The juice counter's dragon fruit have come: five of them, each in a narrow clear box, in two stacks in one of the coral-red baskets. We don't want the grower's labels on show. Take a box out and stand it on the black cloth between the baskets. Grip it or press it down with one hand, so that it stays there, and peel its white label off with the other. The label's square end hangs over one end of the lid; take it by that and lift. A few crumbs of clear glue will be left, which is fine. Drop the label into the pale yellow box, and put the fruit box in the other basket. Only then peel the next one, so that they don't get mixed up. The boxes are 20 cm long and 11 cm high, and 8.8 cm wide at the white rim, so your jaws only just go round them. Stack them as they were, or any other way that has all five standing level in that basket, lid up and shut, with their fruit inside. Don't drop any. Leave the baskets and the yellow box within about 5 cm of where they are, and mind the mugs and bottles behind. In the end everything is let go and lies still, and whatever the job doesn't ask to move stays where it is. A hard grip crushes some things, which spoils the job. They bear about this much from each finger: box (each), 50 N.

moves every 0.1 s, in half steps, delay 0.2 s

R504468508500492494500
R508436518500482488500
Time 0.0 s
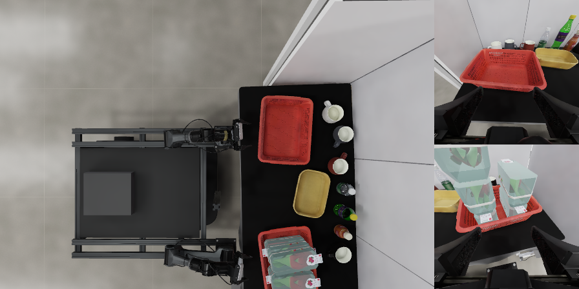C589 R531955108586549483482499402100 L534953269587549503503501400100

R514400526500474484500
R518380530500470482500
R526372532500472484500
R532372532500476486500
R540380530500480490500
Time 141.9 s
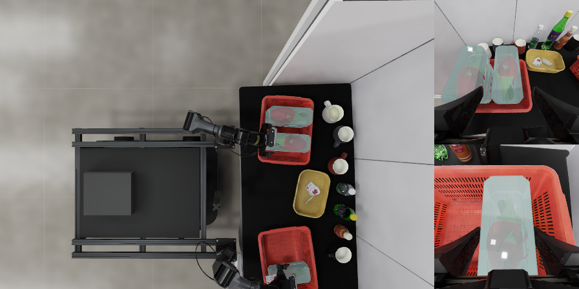C589 R583978092557582507513500401098 L560932260571570492490499400099

R502514500 L498512502
R500512500 L498512502
R500512500 L498512502
R500510498 L498508502
R500506498 L498504500
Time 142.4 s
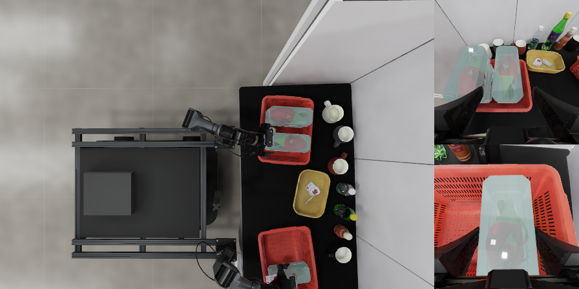C589 R584979092557582507512500401098 L559932261571570493491499400099

hold
hold
hold
hold
R500500500500500502492
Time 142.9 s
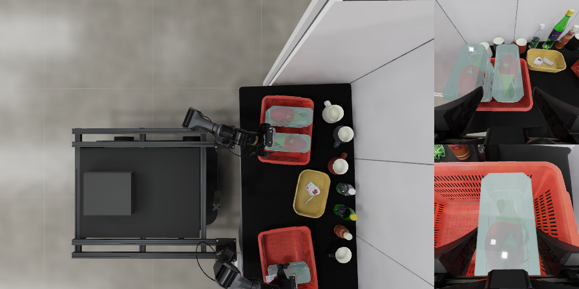C589 R584980092556582507512500401098 L559933261571570494491500400099

R500500500500500502492
R500500500500500502485
R500498500500500500485
R500498500500500500485
R500498500500498500485
R500498500500498500492
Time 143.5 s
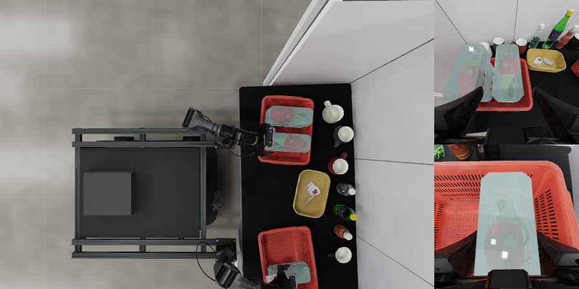C589 R584980092556582507512501401085 L559933261571570494491500400099

R500498500500498500492
R500466500500500500492
R500434500
R502396500
R504368498
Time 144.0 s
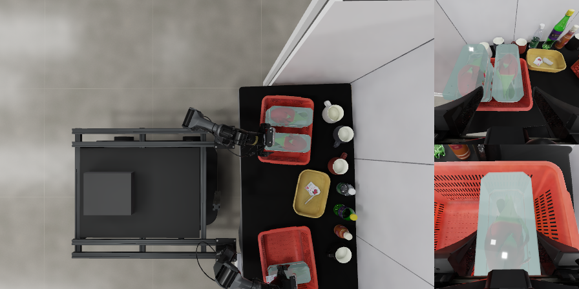C589 R584979092555583508513501401085 L559933261571570494491500400099

R502356502
R498358510498498496490
R490384532500492496490
R484408552500486496490
R480442572500480496490
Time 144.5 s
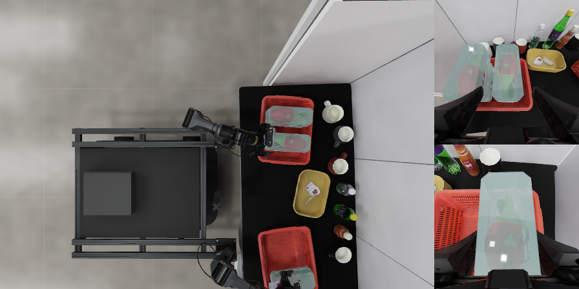C589 R584956092554584508514501401085 L559933261571570494491500400099

R480462582500476494490
R480474586500476494490
R478480586500476494490
R476486586500476494490
R476486586500476494490
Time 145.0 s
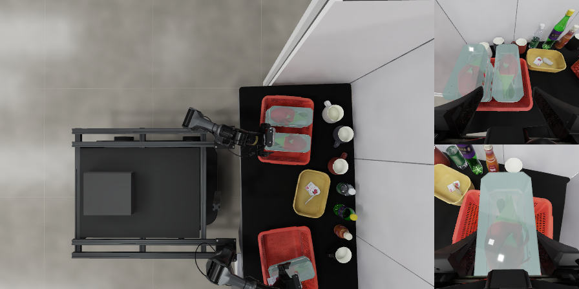C589 R581948107551584517529502404085 L559933261571570494491500400099

R476486586500476494490
R476486584500476494490
R478486584500476494490
R478486584502476494490
R478486584502476492490
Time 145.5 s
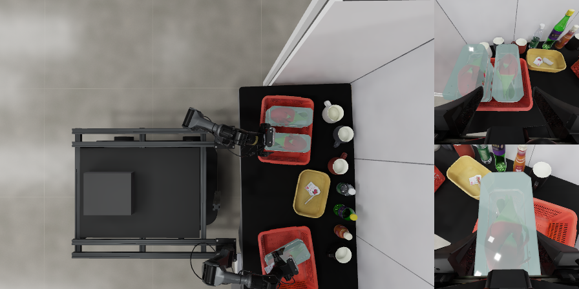C589 R575948127546585527548501413085 L559933261571570494491500400099

R480486584502476492490
R482484582502478490490
R484482582504478490490
R486482582504478490490
R486482584504478490490
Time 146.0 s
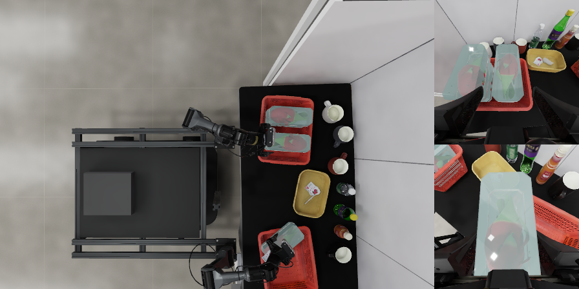C589 R569948144539585535565502424085 L559933261571570494491500400099

R488482584504478490490
R492482586506478490490
R492482588506478492490
R492480588506478492490
R492482588506478492490
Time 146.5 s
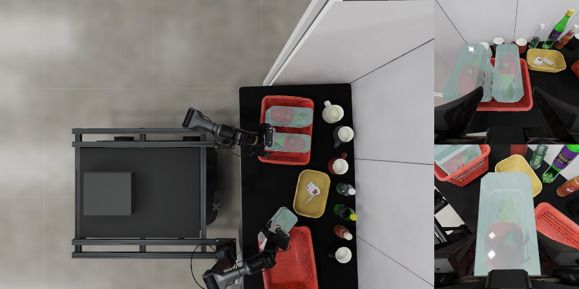C589 R564949160533585541576502436085 L559933261571570494491500400099

R492484588508478490490
R492498586508478492490
R492508584508480492490
R492522578508480492490
R494532574510480492490
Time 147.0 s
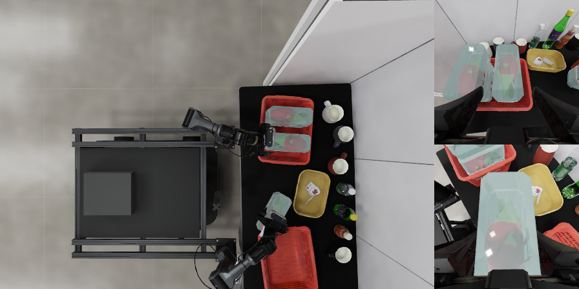C589 R560951176524586545587502450085 L559933261571570494491500400099

R494544564510480492490
R494552558508480494490
R494558548510478494490
R498558540510478494490
R502534528510484494490
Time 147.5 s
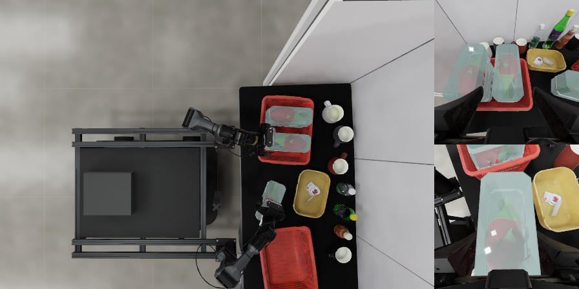C589 R558963188518586548593501463085 L559933261571570494491500400099

R504528520510488494490
R508526514510492494490
R508528512510492494490
R510520508508496496490
R512514508508498496490
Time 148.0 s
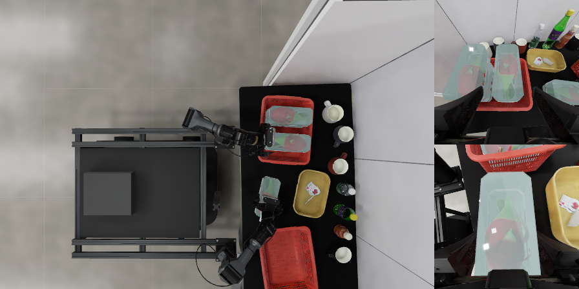C589 R556974191511585551597502475085 L559933261571570494491500400099

R514508508508502494490
R514506506508502494490
R512506504508502496490
R512504506508502496490
R512504506506502496490
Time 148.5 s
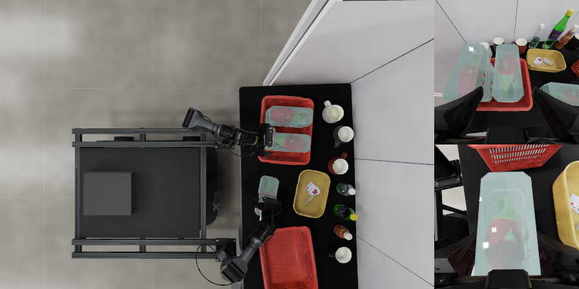C589 R555980192510585552598502479085 L559933261571570494491500400099

R512506504506504496490
R510506502504504498490
R508504500
R506502498
R506502498
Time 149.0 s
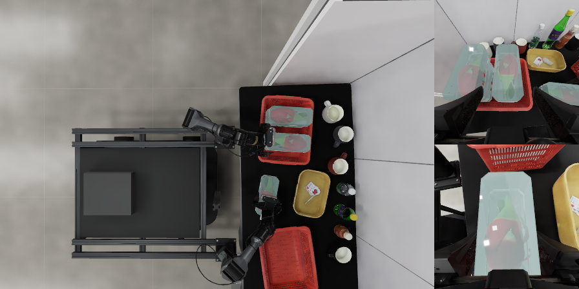C589 R556981193511583554598501479085 L559933261571570494491500400099

R506502498
R506502498
R504502498
R504502498
hold
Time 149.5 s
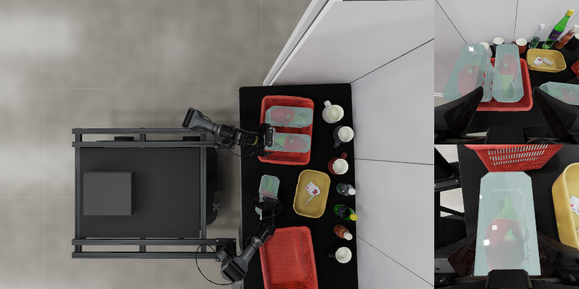C589 R557981193511583555598501478085 L559933261571570494491500400099

hold
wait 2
R500500500500500500515
R500500500500500500515
R500500500500500500510
hold
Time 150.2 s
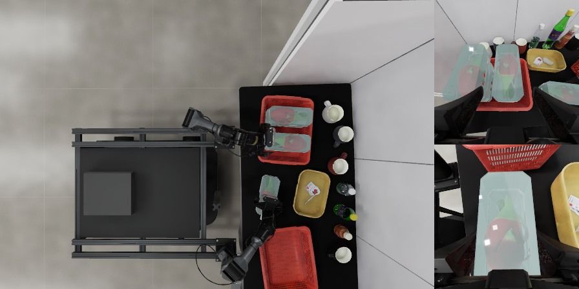C589 R557981192512583555597501478093 L559933261571570494491500400099

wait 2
R494478488504498500500 L504500484500512500500
R492458476508498500500 L508498466502524498500
R488434464510498500500 L512498446502536498500
R482420462510498500500 L516496434502540496500
R482438470506498500500 L514494448502532496500
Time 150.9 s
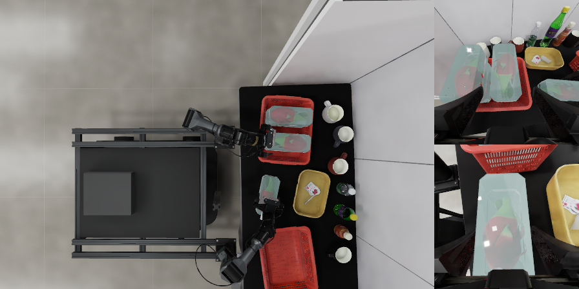C589 R558977189513581557597500476098 L559934257569571488482501402099

R474438474502496490500 L514494444502534494500
R468430472498496480500 L516496438502540494500
R476444478498496482500 L514494448500530494500
R468466470488492478500 L512496446502532496500
R462482462480488472500 L512500442502536496500
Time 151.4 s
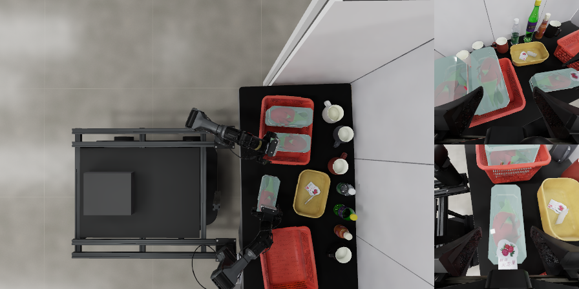C589 R555965184518578559597495477098 L561935248565572476461504408099

R460488454474486464500 L510506434504546498500
R466492450472486460500 L510508430504548498500
R474492450476486458500 L508512432504548498500
R480490454478488458500 L506514436504546498500
R482492458480486456500 L506520438502546500500
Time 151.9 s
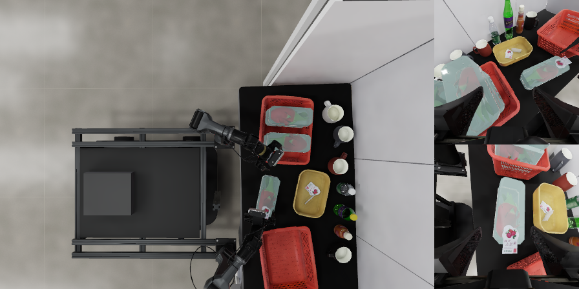C589 R548962177530581551595471489098 L562939237554575463437506422099

R484492462482486454500 L506524438502546500500
R482504456482484456500 L506530438500548502500
R482512452480486458500 L506534440500546502500
R488518448478488458500 L504540444498546502500
R496518446478490456500 L502544448496544504500
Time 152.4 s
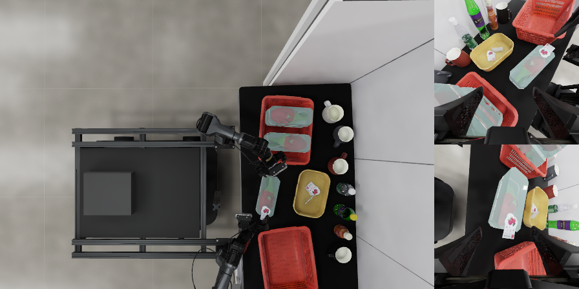C589 R542962169547576545583444507098 L562947225536579451415506447099

R504508460486496468500 L502532464496530502500
R512502468490498470500 L502530470494526502500
R514498474494498472500 L502528474494524502500
R512496476494496472500 L504530474494524502500
R512494480496498476500 L502524478496518502500
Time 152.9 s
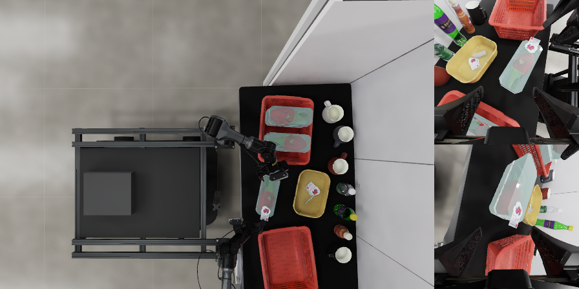C589 R540967161560569540567429522098 L562955216519580443404503471099

R512492484498500480500 L502520482496514504500
R512490488502500482500 L500516484494512504500
R512488490502500482500 L500514486494512502500
R512486492502500482500 L498514488494512502500
R512486492502500484500 L498514488494510504500
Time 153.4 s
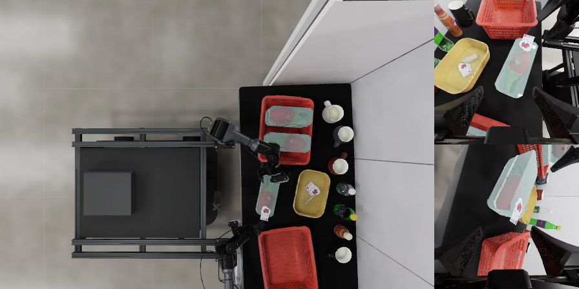C589 R541968158567562540556422528098 L562960213510579440401500484099

R512486492504500484500 L496516488496510504500
R510488492504502486500 L498512492496508504500
R510488494504502490500 L498506494496504502500
R508486496504504494500 L498502496
R508488496504502494500
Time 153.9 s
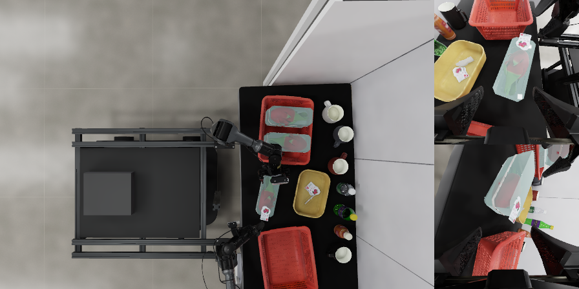C589 R542968157571557542550418529098 L562963211506578438400500490099

R508488496504502496500
R508488496504502496500
R506490498
R504492498
R502496500
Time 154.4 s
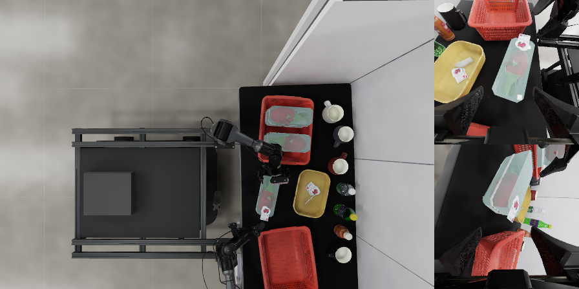C589 R542967157572556542548417528098 L562963210505578437400499491099

hold
hold
hold
hold
R504502506500500500492 L500502482496510500500
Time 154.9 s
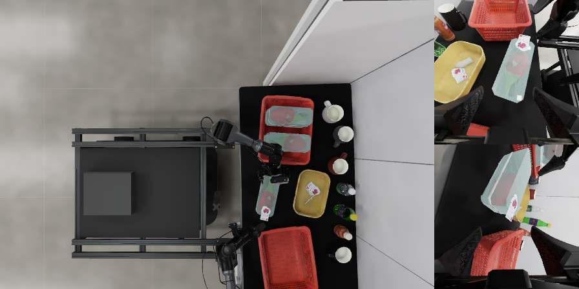C589 R543966157572555542548416527098 L562963210505577437400499491099

R510504510500500500492 L500502462492518500500
R514508520500498500485 L496508442488526500500
R516514528500496500485 L492508428486532498500
R518516532498496500485 L484512424484534498500
R518518532498496502485 L482514428484534498500
R510514524500496502485 L488508448486524496500
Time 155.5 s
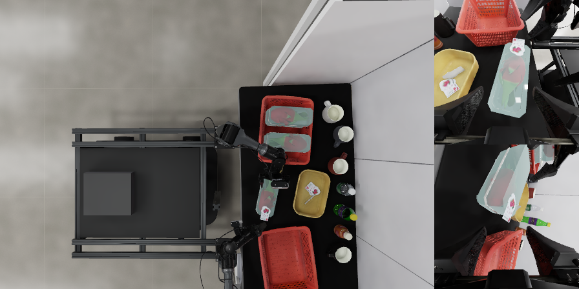C589 R546967159574554541547416525077 L561966202494574433400496504099

R508512524500496502485 L492512462490516496500
R510512522500496502485 L494516468492510496500
R510512520500496502485 L494522472494508496500
R506508520500496502488 L494520478496506498500
R504508516500496502493 L496520484
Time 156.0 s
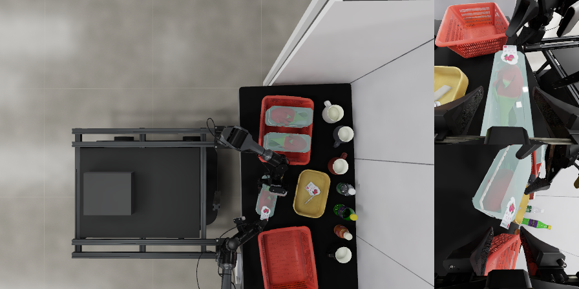C589 R549969162574554541547416526049 L558971193485568429402497518099

R502508514 L496518488
R502506512 L496518490
R502506512 L496518490
R502506512 L496518490
R502506514 L498518490
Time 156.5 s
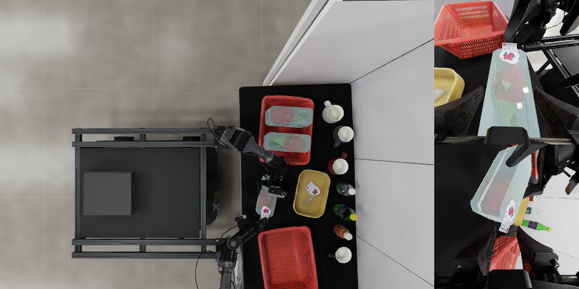C589 R551970164573553542546416527040 L558975191484568428402497520099

R502506512 L498512492
R500504510 L498506494
R498504508 L496502496
R498504506 L496500496
R498504506 L496500496
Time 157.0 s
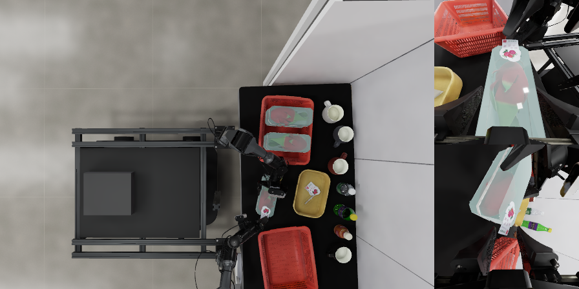C589 R551970165573554542546416527040 L558977190484568428402498520099

R498504506
R498504506
R498502504
hold
hold
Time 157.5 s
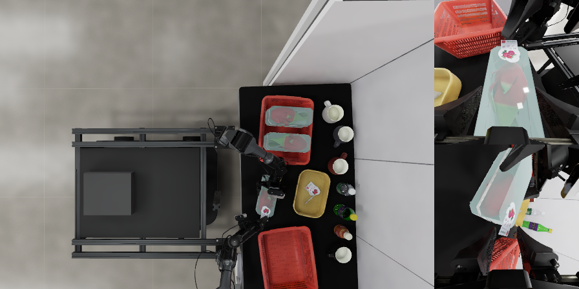C589 R551970165573554542547416527040 L557978190484568428402498521099

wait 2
R500500500500500500492 L500500500500500500492
R500500500500500500492 L500500500500500500492
R500500500500500500485 L500500500500500500485
R500500500500500500485 L500500500500500500485
R500500500500500500485 L500500500500500500485
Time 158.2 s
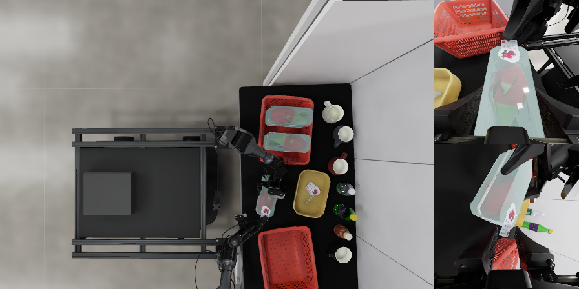C589 R551970166572554543547416527030 L557978190484568428402498521089

R500498500500500500487 L500500500500500500485
R500498500502500500489 L500500500500500500492
R500498500502500500492 L498500500500502500492
R500498502502500500495 L498500500500502500492
R500498500502500500495
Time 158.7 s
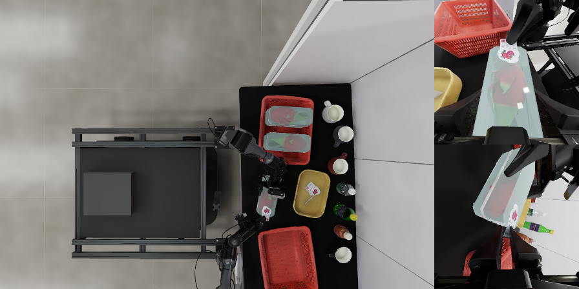C589 R551972166572555542547417528011 L558978190484568428402498520084

R502482504502500502490
R502468508502498504490
R504454508502498504493
R500466504494496506500
R510460500494502512500
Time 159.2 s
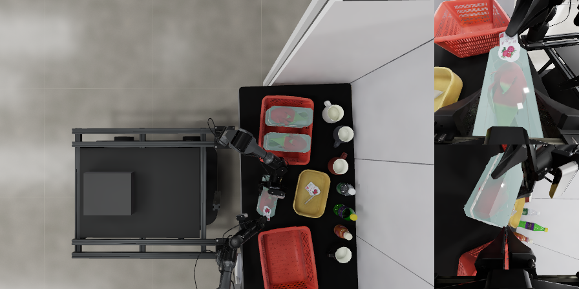C589 R552965167573552544547415524000 L558978190484568428402498519084

R522448498498508518500
R542468492502516526500
R556494490506522532500
R566512494512526532500
R570520498516526530500
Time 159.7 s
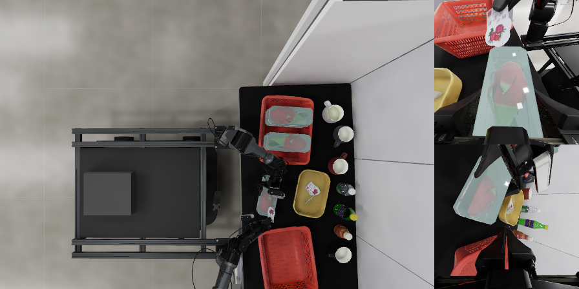C589 R558956167570560539557420520000 L558978190484568428402498520084

R572514508522526526500
R570506518526526524500
R568500530530524522500
R568500536532524520500
R570504540532524520500
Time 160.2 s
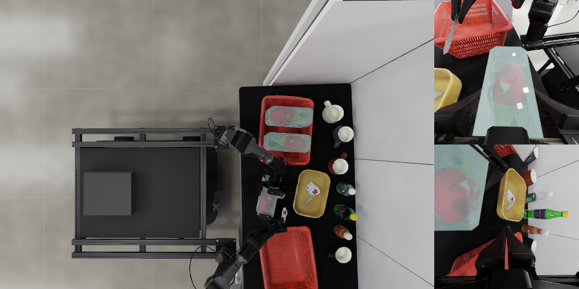C589 R573958167565568533573432496000 L557978190484568428402498521084

R570506540532526520500
R572512538532526522500
R572518536532528522500
R570526534532528522500
R568532534530528522500
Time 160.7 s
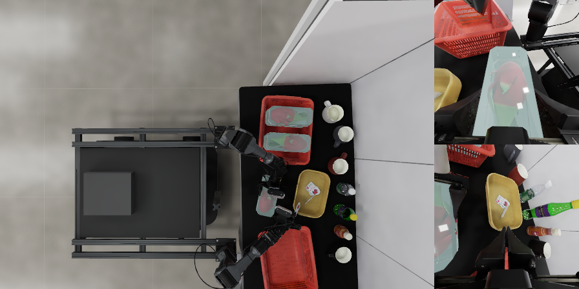C589 R589958174562570535578446468000 L557978190484568428402498521084

R566540532528528522500
R562542530526526520500
R542530520518518514500
R534530518516516512500
R530530518514516512500
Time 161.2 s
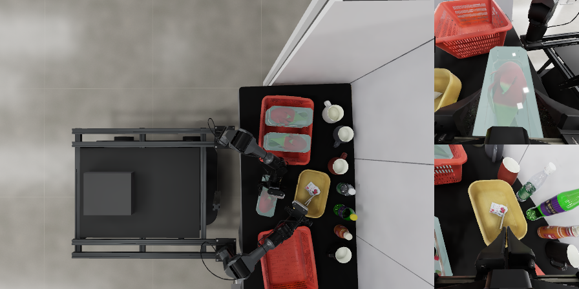C589 R603966180559572536576465445000 L557978190484568428402498521084

R530532518514516512500
R524528514510512510500
R518522510510510508500
R514518510508510508500
R512518510508508506500
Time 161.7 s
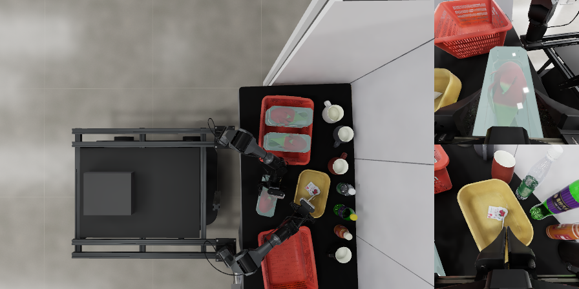C589 R608972183557574535573475436000 L557978190484568428402498521084

R510518508506508506500
R510518508506506506500
R510516508506506506500
R510514506506506504500
R506510504504504504500
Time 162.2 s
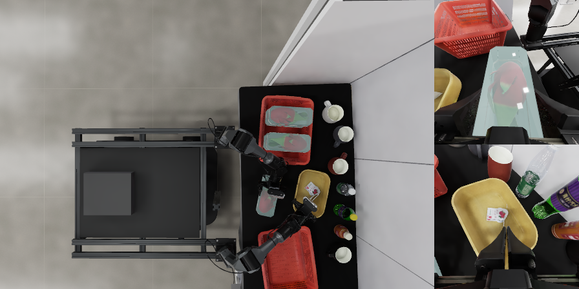C589 R611975184556575535570480431000 L557978190484568428402498521084

R504506504
R502502502
R500504502
R498506500
R498504500
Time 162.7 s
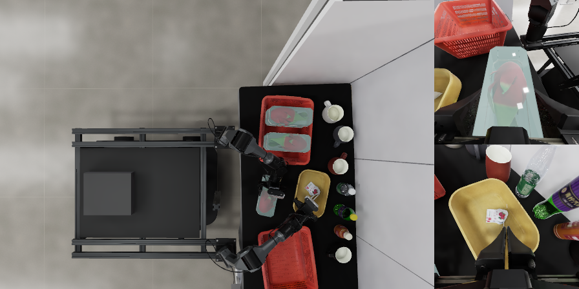C589 R612976185555576535569482430000 L557978190484568428402498521084

R498504500
R498504500
hold
hold
hold
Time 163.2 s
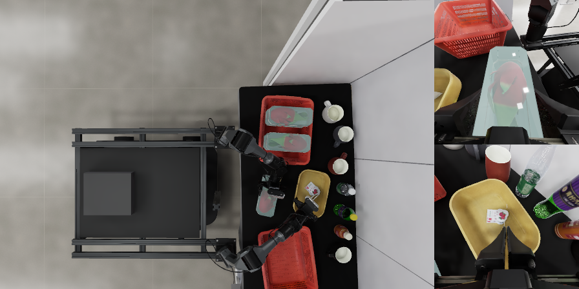C589 R612976185555576535568483429000 L557978190484568428402498521084

R500502500500500500540
R500502500500500500540
R500502500500500500540
R500502500500500500540
R500500500500500500540
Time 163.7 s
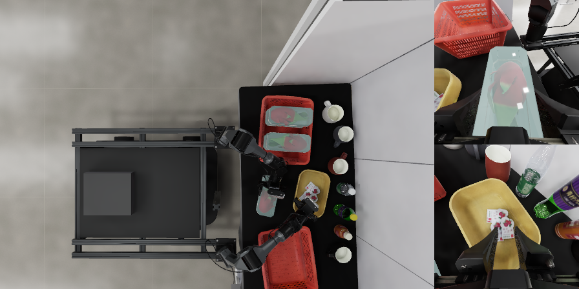C589 R612976185555576535568483429038 L557978190484568428402498521084

R500500500500500500538
R500500500500500500522
R500500500500500500508
hold
hold
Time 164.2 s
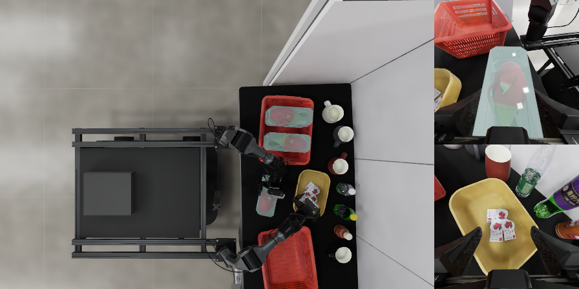C589 R612976185555576535568483429098 L557978190484568428402498521084

hold
R506478488502506500500
R510458476506512500500
R508434464510516502500
R506414456512520502500
R502426468510516500500
R490428468510514500500
R482426464510512500500
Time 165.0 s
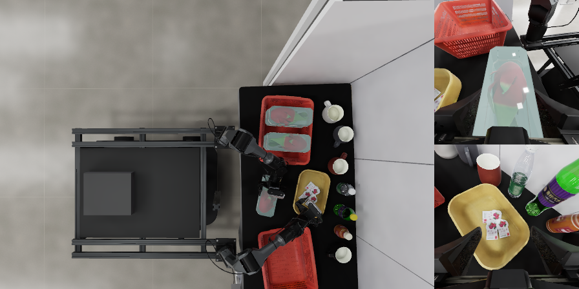C589 R614969179557575534563486423098 L557978190484568428402498521084

R476418458510514498500
R480434468508512500500
R472440466508510500500
R462442458506510500500
R458438454506512500500
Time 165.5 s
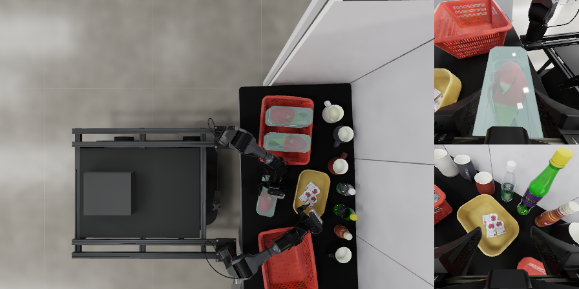C589 R611955173561572533556490418098 L557978190484568428402498521084

R450442454508512502500 L502470500500490500490
R444450452506510502500 L502442500500480500490
R436458450506510502500 L504420500500466498490
R432464450506510502500 L506406494496456496490
R428472452506510504500 L512400492494448494490
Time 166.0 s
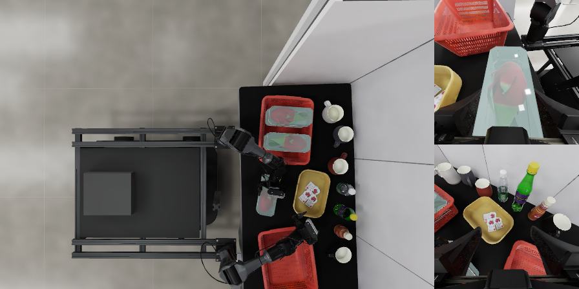C589 R603944164565569532550493414098 L557975191486569429401496516084

R426478452504508504500 L514402494494446496490
R424486452504508504500 L512404494494446496490
R422490454504508504500 L516402494494446494490
R420498456504506504500 L518404494492448492490
R420504458504506504500 L518404496490450492490
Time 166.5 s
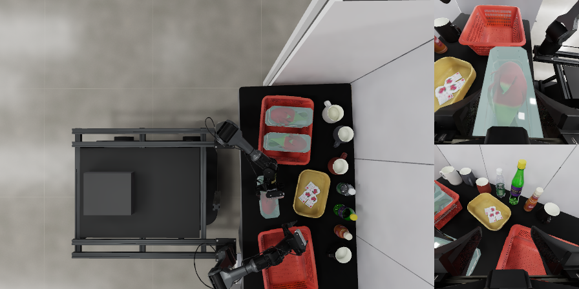C589 R588938154566568531545496411098 L556959191510572432402496482084

R420512460504506504500 L518404496488452490490
R420518460502506504500 L518402494488454490490
R422524462502504502500 L522396508486454490490
R424530462 L522392522486454490490
R426536464502504502500 L524400544486462492490
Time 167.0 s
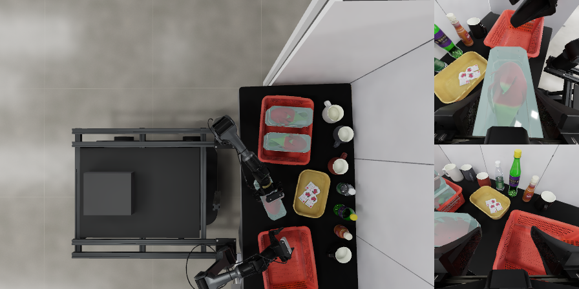C589 R574940147567568531543499410098 L558949191529574440411499455084

R428538468 L526408556486468492490
R440536474 L526416564488474490490
R452532478 L530420570488474490490
R460528484 L530422570488474490490
R472518488 L528422570488474490490
